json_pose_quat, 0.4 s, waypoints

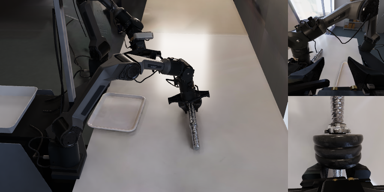R 419 43 31, 21 24 -95, 97 5 22, 38. L 224 30 215, 24 -89 -39, -96 -27 1, 69. Camera 327 -1155 841, -7 84 -53, 100 8 0
{"right": {"position": [0.419, 0.043, 0.031], "rotation": [0.004, -0.670, -0.726, -0.158], "gripper": 0.038}, "left": {"position": [0.224, 0.030, 0.215], "rotation": [0.336, 0.667, -0.502, 0.436], "gripper": 0.069}}

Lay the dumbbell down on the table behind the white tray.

{"right": {"position": [0.417, 0.042, 0.029], "rotation": [0.004, -0.670, -0.726, -0.152], "gripper": 0.046}, "left": {"rotation": [0.336, 0.667, -0.503, 0.435], "gripper": 0.070}}
